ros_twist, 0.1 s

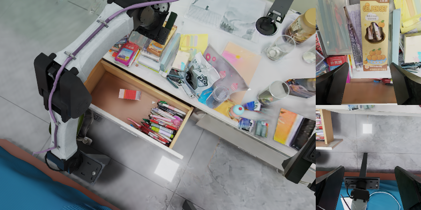R 275 -302 568, 45 2 -89, 2 -100 -1, 87. L 514 205 403, 50 -3 -87, -4 -100 1, 73. Camera 153 -3 1028, 22 12 -97, 47 -88 0

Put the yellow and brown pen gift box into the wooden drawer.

right_twist: {linear: {x: 0.000, y: 0.000, z: 0.000}, angular: {x: 0.00, y: 0.00, z: 0.00}}
right_gripper: {position: 0.087}
left_twist: {linear: {x: 0.022, y: -0.007, z: -0.016}, angular: {x: 0.00, y: 0.00, z: 0.00}}
left_gripper: {position: 0.072}
